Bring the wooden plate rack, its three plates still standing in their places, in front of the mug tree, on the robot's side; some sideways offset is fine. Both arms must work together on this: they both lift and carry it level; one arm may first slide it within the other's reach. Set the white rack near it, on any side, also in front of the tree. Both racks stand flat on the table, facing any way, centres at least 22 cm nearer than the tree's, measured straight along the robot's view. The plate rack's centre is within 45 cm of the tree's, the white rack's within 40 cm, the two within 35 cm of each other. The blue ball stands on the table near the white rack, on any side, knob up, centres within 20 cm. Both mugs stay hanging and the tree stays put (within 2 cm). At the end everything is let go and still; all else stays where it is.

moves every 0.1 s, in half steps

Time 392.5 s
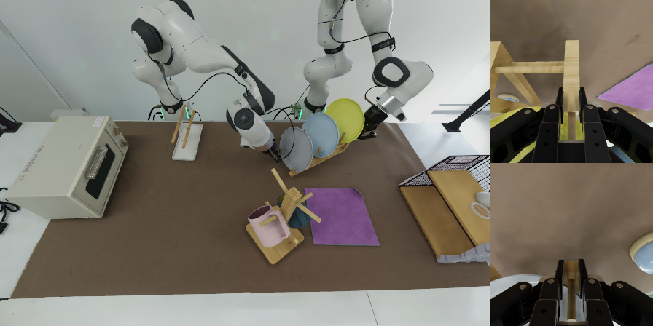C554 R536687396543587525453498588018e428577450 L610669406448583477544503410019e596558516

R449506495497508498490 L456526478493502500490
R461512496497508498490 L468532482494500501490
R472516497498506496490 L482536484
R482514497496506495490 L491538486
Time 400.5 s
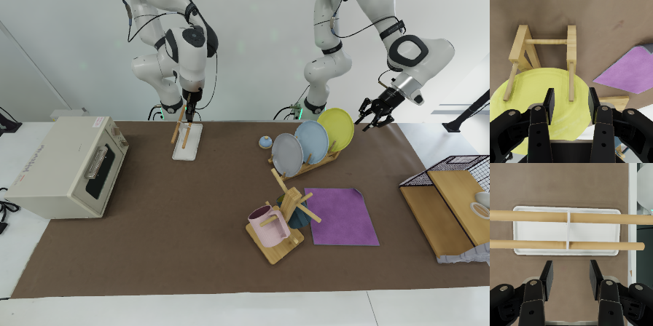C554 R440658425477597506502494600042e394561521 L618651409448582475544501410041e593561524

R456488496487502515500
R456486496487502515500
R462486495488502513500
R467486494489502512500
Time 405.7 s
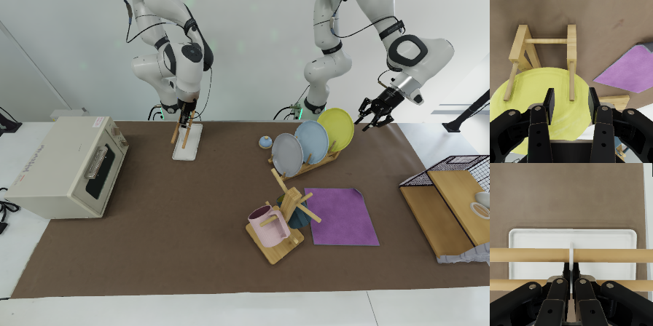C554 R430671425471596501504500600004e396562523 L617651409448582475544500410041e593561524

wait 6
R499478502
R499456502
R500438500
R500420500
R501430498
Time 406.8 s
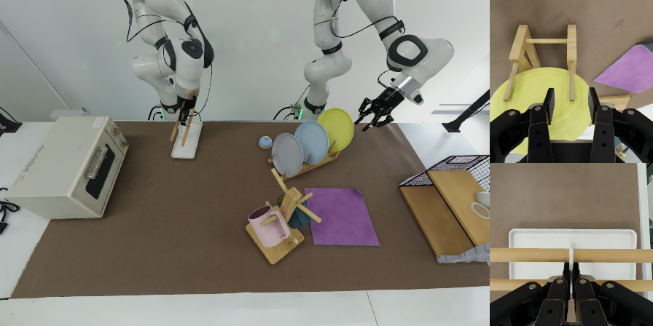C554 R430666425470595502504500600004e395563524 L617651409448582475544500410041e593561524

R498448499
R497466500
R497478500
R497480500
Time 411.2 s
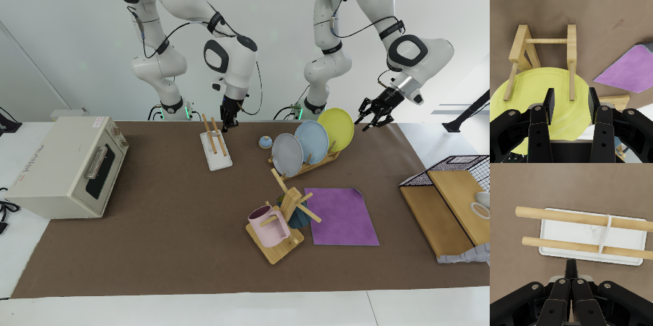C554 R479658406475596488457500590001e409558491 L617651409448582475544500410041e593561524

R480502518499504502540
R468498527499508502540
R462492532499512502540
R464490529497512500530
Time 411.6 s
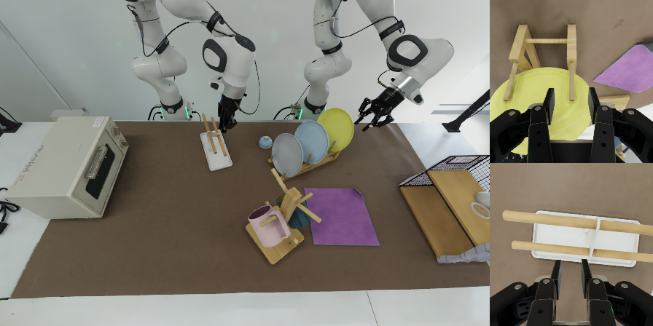C554 R475659409473596489459499591030e408558493 L617651409448582475544500410041e593561524

R468488524496512499518
R472492522496512499506
R474494518497512500500
R478496516497512500500
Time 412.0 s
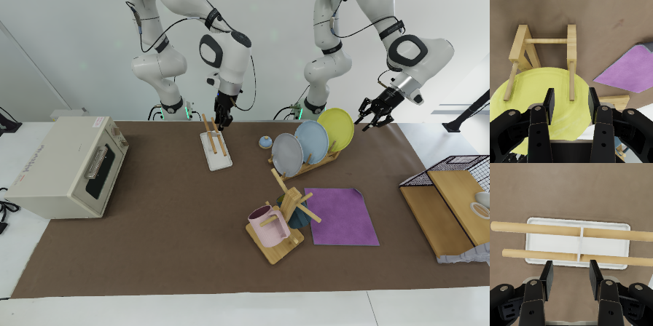C554 R472657412472595489462499592042e406558499 L617651409448582475544500410041e593561524

R482496514498512499500
R482498514498512499500
R483498513498510499500
R489498509497510498500
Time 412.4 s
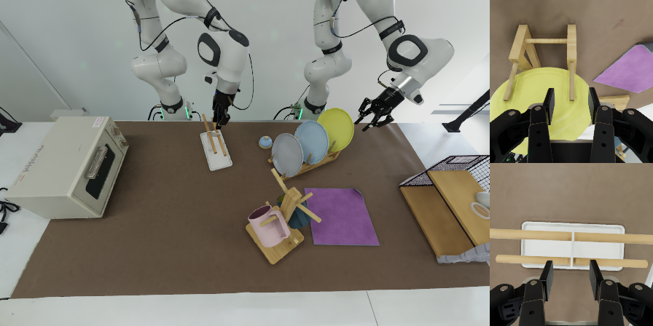C554 R469657414472595490464499593042e405558501 L617651409448582475544500410041e593561524

R493498507497508498500
R496498505497506498500
R498498503498506499500
R499500502498506499500
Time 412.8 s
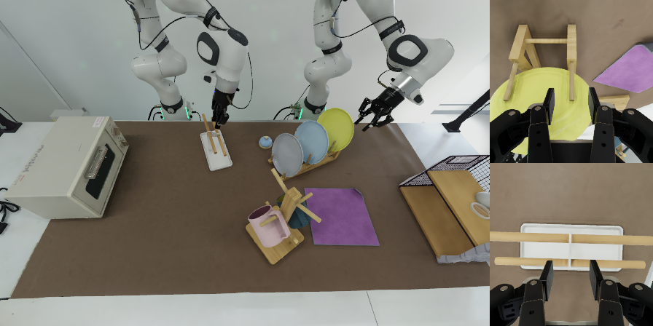C554 R469657414472595490465500594042e405558502 L617651409448582475544500410041e593561524

R500500503498506499500
hold
hold
hold
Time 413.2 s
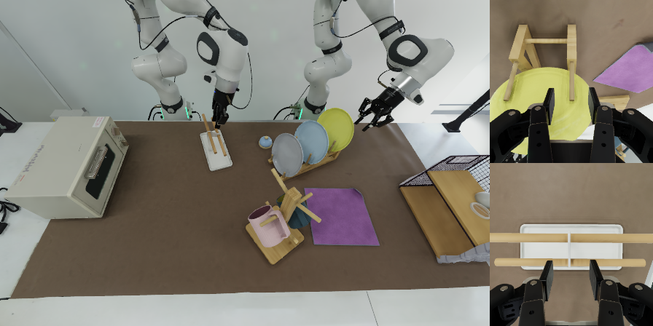C554 R469657414472595490467500594042e405558502 L617651409448582475544500410041e593561524

hold
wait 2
R495520496
R490540493498502499500
R493540493
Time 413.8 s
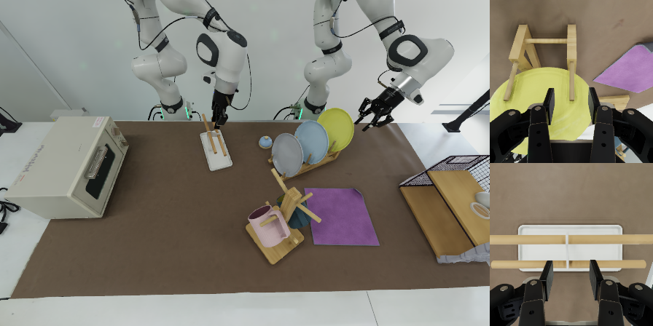C554 R468659415472595490468500595042e405558502 L617651409448582475544500410041e593561524

R493546490
R495544486498502499500
R495542484
R496540482
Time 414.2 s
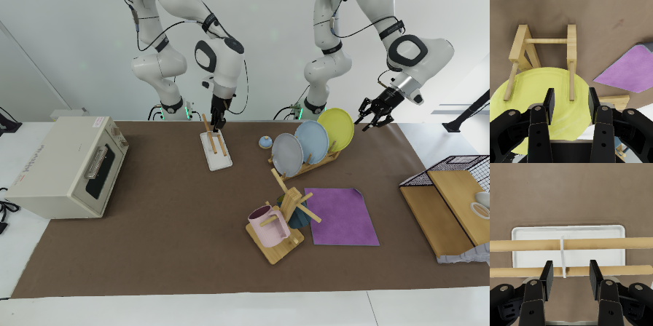C554 R466664415472596490470501595042e405558502 L617651409448582475544500410041e593561524

R500534480
R501530478
R502530480
R502530480
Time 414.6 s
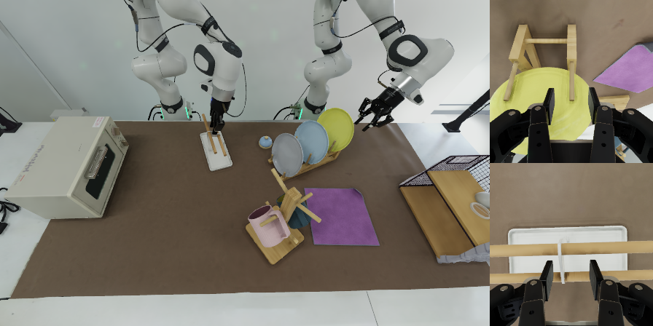C554 R465667415473596491470501596042e405558502 L617651409448582475544500410041e593561524

R501532478
R501530478
R502524477
R504518478
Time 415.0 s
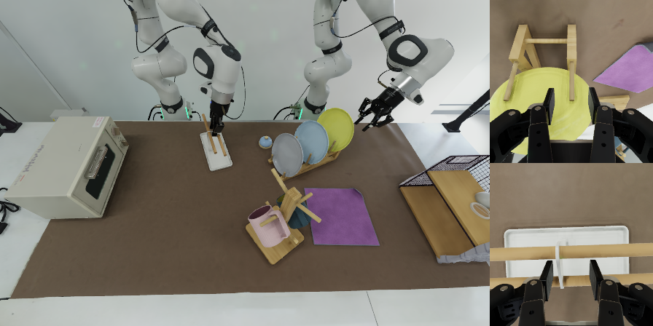C554 R465669415473596491471500596042e405558501 L617651409448582475544500410041e593561524

R505512476
R506510477
R506510477
R506510477
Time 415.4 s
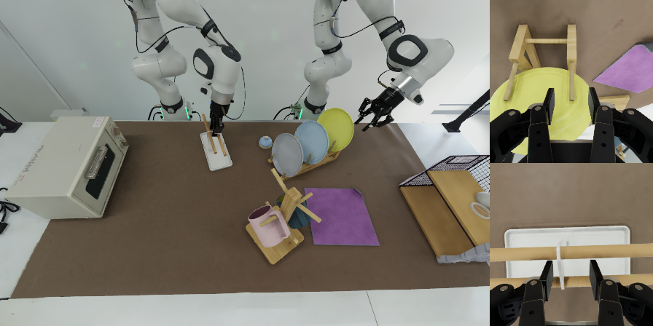C554 R465670415473596491470501596042e405558500 L617651409448582475544500410041e593561524

R504510481
R506508485
R507504490
R508498496
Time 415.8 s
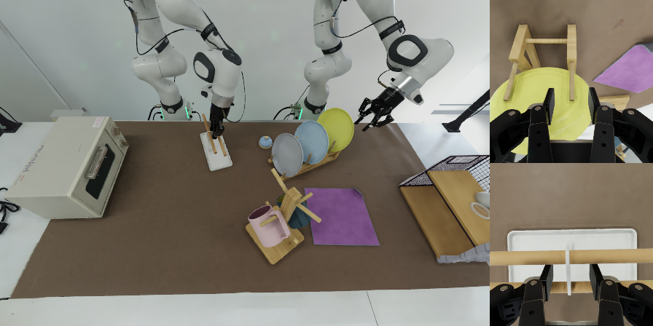C554 R465672413472596490469501595042e406557498 L617651409448582475544500410041e593561524

R507494497
R503494500
R497494500
R495496504
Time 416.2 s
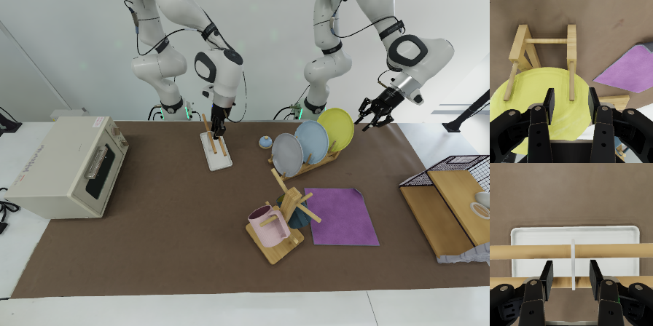C554 R466671412473596490469501595042e407558497 L617651409448582475544500410041e593561524

R493498503
R494498505
R495498504
R495498504
R496498502
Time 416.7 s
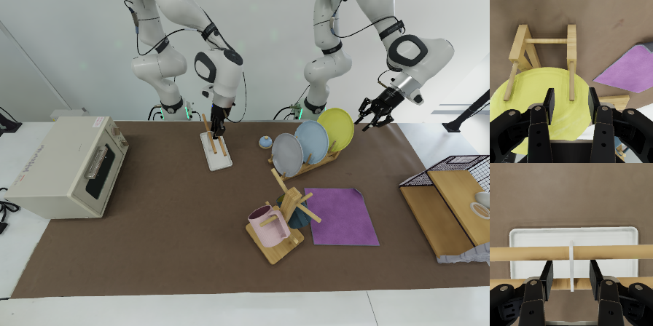C554 R466671412472596490469501595042e407558497 L617651409448582475544500410041e593561524

R497498500
R497498500
R499496502
hold
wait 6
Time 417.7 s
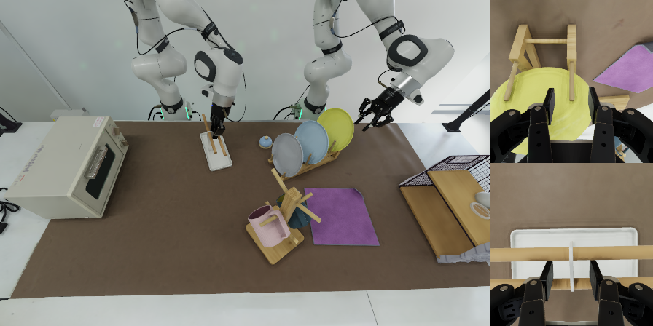C554 R465671412472595490469501595042e406558498 L617651409448582475544500410041e593561524

hold
hold
R499504502501500498460
R499504502501500498460
R499504502501500498460
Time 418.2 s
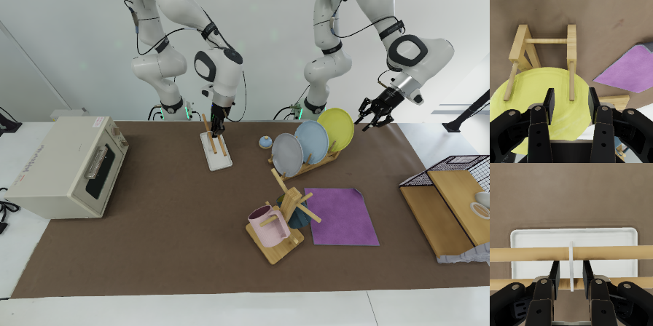C554 R465671412472595490469501595020e406558498 L617651409448582475544500410041e593561524

R499504502501500498473
R499502502501500498488
hold
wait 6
R500480503
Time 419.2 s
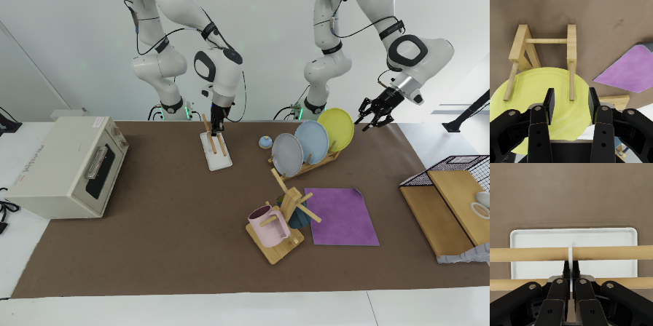C554 R465671412472596490470501595005e406558498 L617651409448582475544500410041e593561524

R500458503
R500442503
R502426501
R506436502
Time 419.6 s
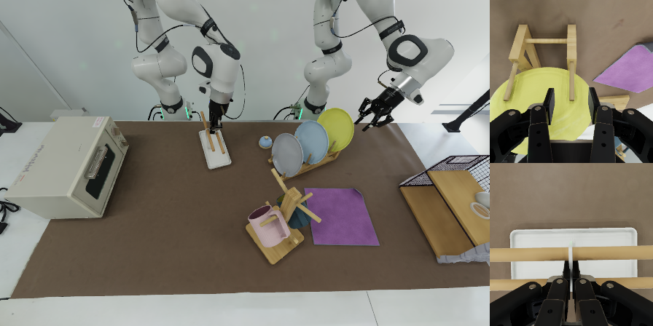C554 R464666413473596490470501595005e405558501 L617651409448582475544500410041e593561524

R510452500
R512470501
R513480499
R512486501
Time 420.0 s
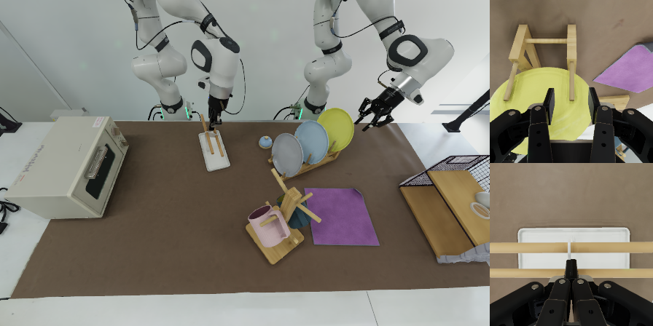C554 R464662413473596489470503595001e404558504 L617651409448582475544500410041e593561524

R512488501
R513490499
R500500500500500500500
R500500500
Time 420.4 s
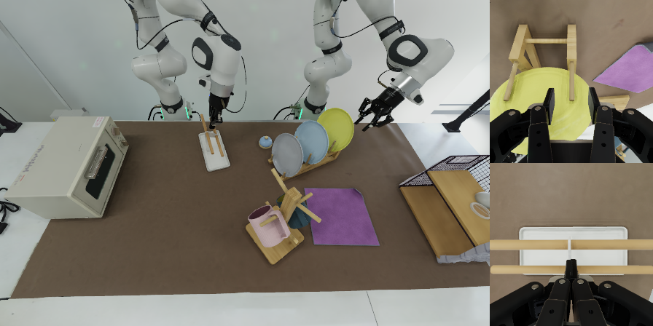C554 R464660413473596489469502595001e404558504 L617651409448582475544500410041e593561524

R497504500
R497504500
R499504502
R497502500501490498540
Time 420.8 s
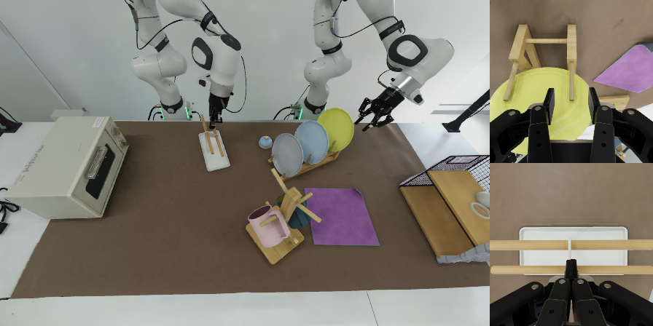C554 R464660413473596489469502595001e404558504 L617651409448582475544500410041e593561524

R496500502504482498540
R495496504505470496540
R492494504505460494530
R491492506504454491518
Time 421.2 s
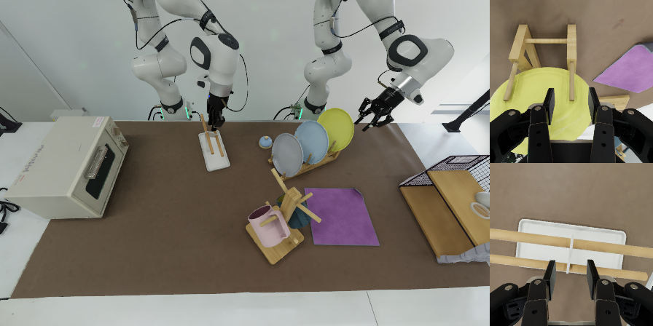C554 R465660413476597490455498589039e403558504 L617651409448582475544500410041e593561524

R488492506503452490506
R484492508501450491500
R484494508501450491500
R484496508501450491500
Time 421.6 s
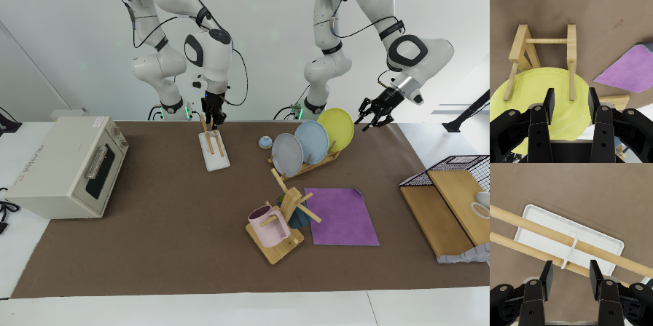C554 R464658413483598489434496575043e399558507 L617651409448582475544500410041e593561524

R484498508503450490500
R485498507503450490500
R484500505503450490500
R484500505503450490500
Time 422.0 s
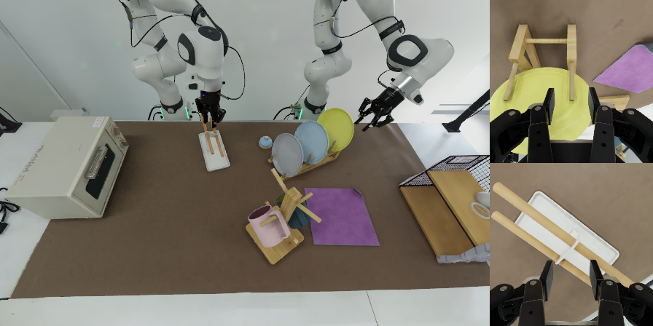C554 R463657414490599490416497555043e396558509 L617651409448582475544500410041e593561524

R485500507503450490500
R485502507503450490500
R485502507503450490500
R485504507503450490500
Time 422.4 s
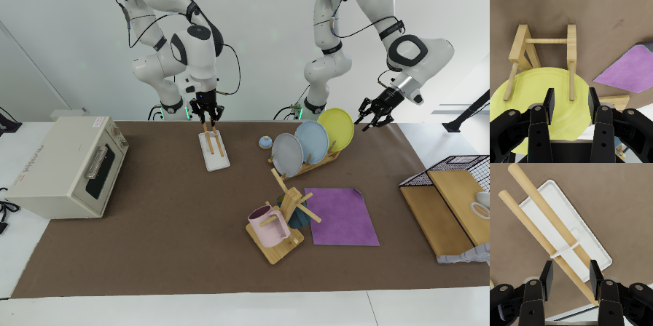C554 R461656414496600493405499531043e392559510 L617651409448582475544500410041e593561524

R485504507503452490500
R485504507503452490500
R485506507503452490500
R485506507503450490500
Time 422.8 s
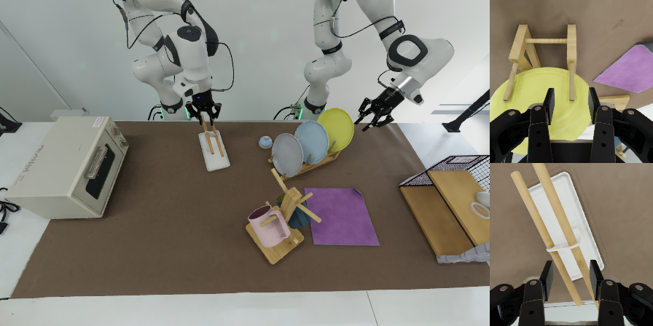C554 R460656414503600497400503505043e389559509 L617651409448582475544500410041e593561524

R484506508503450490500
R484506508504452491500
R483506510504452491500
R485506511505460494500
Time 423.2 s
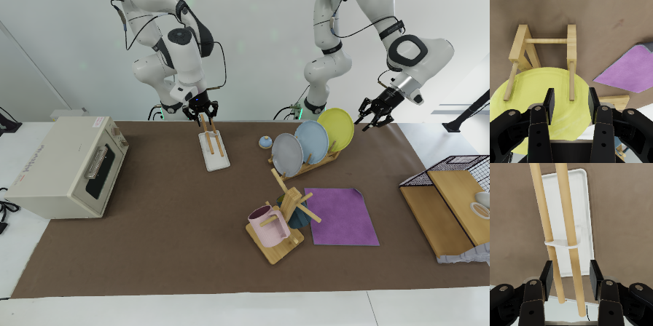C554 R458656414508600501402508480043e387559508 L617651409448582475544500410041e593561524

R487506511504468495500
R490506510502480497500
R494506508501490498500
R497504508
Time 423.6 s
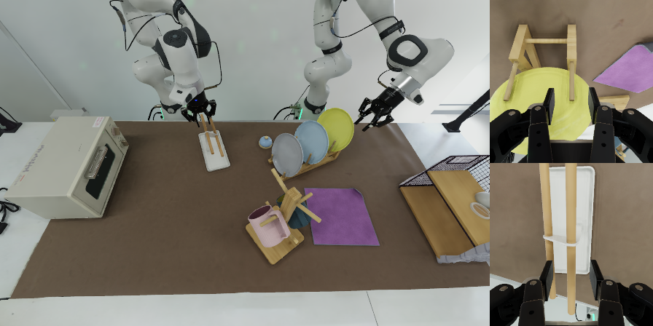C554 R457656414509600503405510469043e386559507 L617651409448582475544500410041e593561524

R497504508
R497504508
R495504506
R496504505
R496504505
R496502505
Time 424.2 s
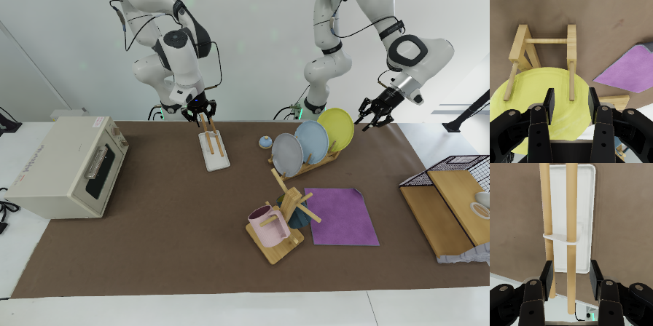C554 R457657415509600504405510469043e385559507 L617651409448582475544500410041e593561524

hold
hold
hold
hold
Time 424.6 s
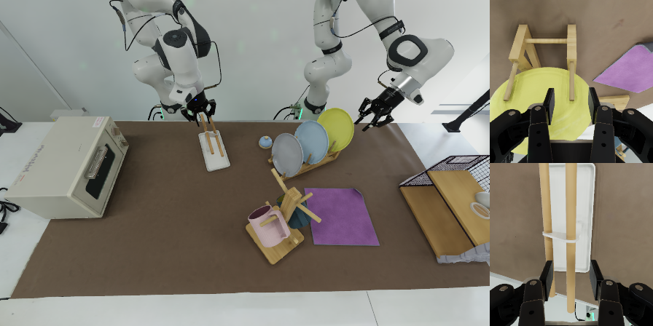C554 R456657415509600504405510469043e385559508 L617651409448582475544500410041e593561524

hold
R501502496
R501502496
R501502496
R501502496
R504522495
R506538495
